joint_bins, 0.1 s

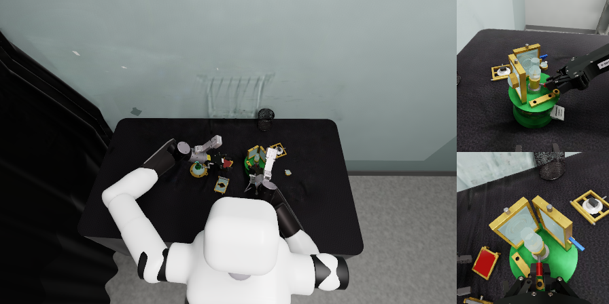R joints 9 11 -34 -110 60 34 -60, 484 -76 103, 78 9 -62, -9 -96 -26, 8. L joints -69 42 94 -68 -56 0 -45, 501 55 93, 12 -81 -57, -99 -15 0, 43. Camera -100 23 1249, 50 3 -87, 5 -100 0

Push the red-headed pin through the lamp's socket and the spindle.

129 128 128 130 128 128 129 0 128 128 128 128 128 128 128 164
